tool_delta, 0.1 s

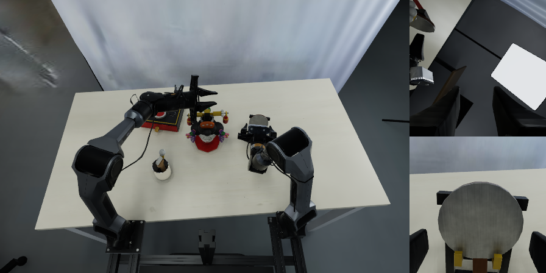R 220 838 560, 17 32 93, 99 -4 -16, 93. L 20 624 543, 91 27 32, 6 -84 54, 28. Camera 934, -1 85 53, 100 1 0

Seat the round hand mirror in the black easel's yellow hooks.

R514502467499503502501 L500500500500500500501
